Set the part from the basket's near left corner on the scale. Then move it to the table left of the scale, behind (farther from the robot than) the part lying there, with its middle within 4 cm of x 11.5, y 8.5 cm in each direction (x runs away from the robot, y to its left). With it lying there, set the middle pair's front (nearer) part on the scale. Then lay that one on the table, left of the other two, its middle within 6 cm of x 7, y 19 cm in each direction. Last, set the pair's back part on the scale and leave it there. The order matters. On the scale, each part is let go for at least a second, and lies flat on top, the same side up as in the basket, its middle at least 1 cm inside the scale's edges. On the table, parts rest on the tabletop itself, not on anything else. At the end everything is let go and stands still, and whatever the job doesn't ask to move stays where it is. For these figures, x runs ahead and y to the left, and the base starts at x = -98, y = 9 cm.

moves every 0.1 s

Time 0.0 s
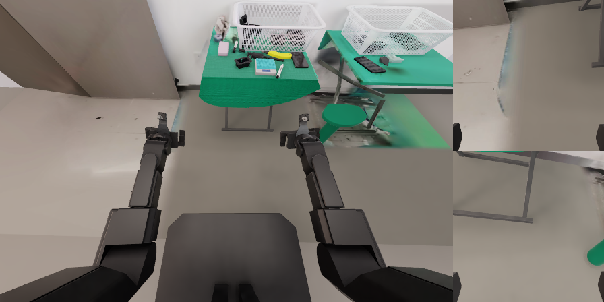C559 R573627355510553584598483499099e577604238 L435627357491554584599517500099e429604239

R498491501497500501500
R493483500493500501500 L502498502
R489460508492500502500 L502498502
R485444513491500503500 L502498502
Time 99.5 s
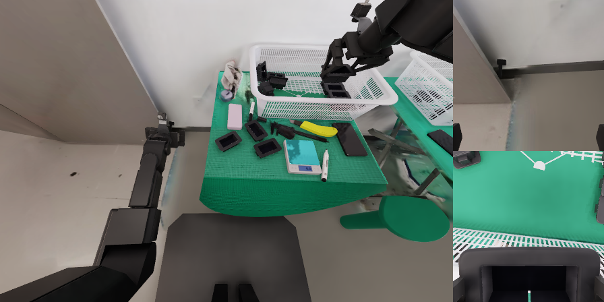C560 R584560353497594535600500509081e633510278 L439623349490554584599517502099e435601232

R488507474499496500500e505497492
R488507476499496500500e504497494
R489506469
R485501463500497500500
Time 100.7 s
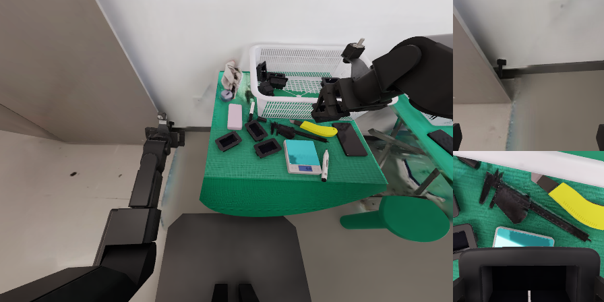C560 R571567321493593536598500518081e638512271 L439623349490554584599517502099e435601232

R492536474498497500500
R494540474497498499500
R496540480
R495542484497498500500
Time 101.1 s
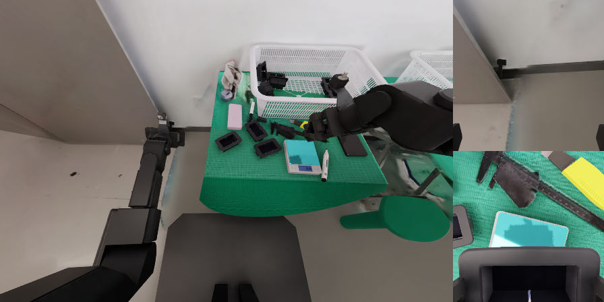C560 R569580314493593536598500519081e638519271 L439623349490554584599517502099e435601232

R496540488497498500500
R497529492497499500500
R499524496
R498523498
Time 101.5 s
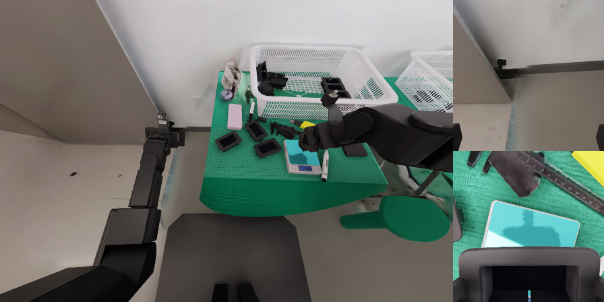C560 R570589312493593536598500520081e637524270 L439623349490554584599517502099e435601232

R497525496
R496522497
R494517497
R495515497
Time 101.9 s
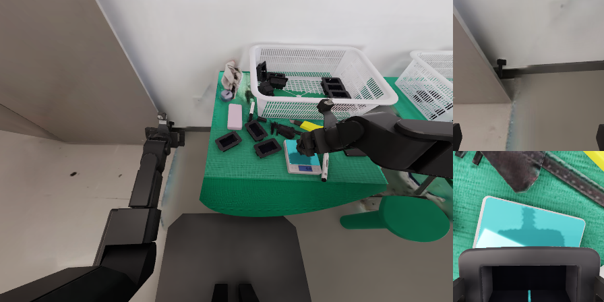C560 R570594312493593535598500520081e637527270 L439623349490554584599517502099e435601232

R495515498
R495516498e496515501
R495516497e496515501
R494516496
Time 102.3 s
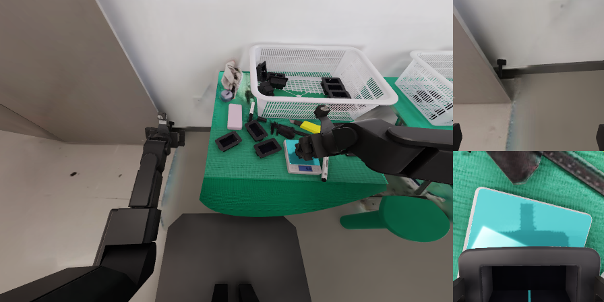C560 R571598311494594534598499520081e637529269 L439623349490554584599517502099e435601232

R494510500
R494508499
R494507499
R493506499
R493506499
R494506499
R494506499
R494506499
R494506499
R494506499
